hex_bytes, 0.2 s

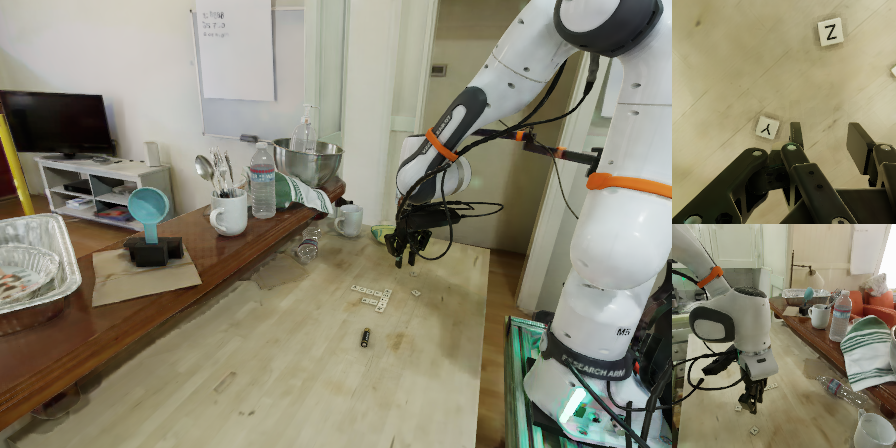R 210 469 864, 1 100 1, -92 1 -40, 39. Camera 525, 2 39 92, 100 -4 0

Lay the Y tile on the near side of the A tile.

7767048A67F080397A911
